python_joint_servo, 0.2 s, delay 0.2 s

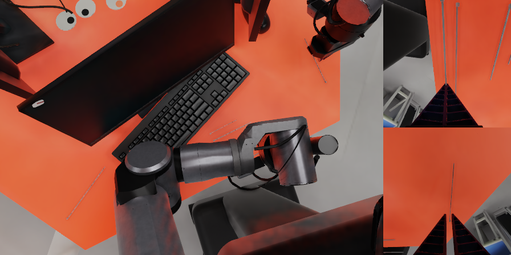R joints -47 -47 41 -78 -61 90 -69, 363 -286 55, -8 -1 -100, 16 -99 0, 12. L joints -53 14 -79 -103 42 89 -109, 167 -63 30, 0 -2 -100, 99 16 0, 1. Camera 203 138 866, 10 -3 -99, -30 -95 0
right.servo_j([-0.814, -0.820, 0.708, -1.357, -1.069, 1.577, -1.204])
right.gripper.move(0.012)
left.servo_j([-0.922, 0.236, -1.381, -1.805, 0.729, 1.551, -1.899])
left.gripper.move(0.001)

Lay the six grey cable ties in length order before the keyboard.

right.servo_j([-0.822, -0.818, 0.689, -1.311, -1.078, 1.578, -1.181])
right.gripper.move(0.016)
left.servo_j([-0.927, 0.220, -1.414, -1.744, 0.724, 1.501, -1.888])
left.gripper.move(0.000)
